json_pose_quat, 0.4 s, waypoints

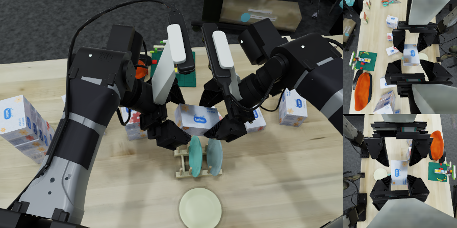R 300 -16 221, -2 65 -76, 100 3 -1, 57. L 302 28 240, 0 -68 -74, -100 -1 2, 80. Camera 19 90 768, 49 -5 -87, -11 -99 0
{"right": {"position": [0.300, -0.016, 0.221], "rotation": [0.250, -0.656, -0.671, -0.240], "gripper": 0.057}, "left": {"position": [0.302, 0.028, 0.240], "rotation": [0.261, 0.665, -0.652, 0.253], "gripper": 0.080}}

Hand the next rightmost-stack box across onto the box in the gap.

{"right": {"position": [0.308, -0.052, 0.205], "rotation": [0.230, -0.687, -0.646, -0.240], "gripper": 0.042}, "left": {"position": [0.304, 0.070, 0.240], "rotation": [0.248, 0.706, -0.605, 0.272], "gripper": 0.081}}
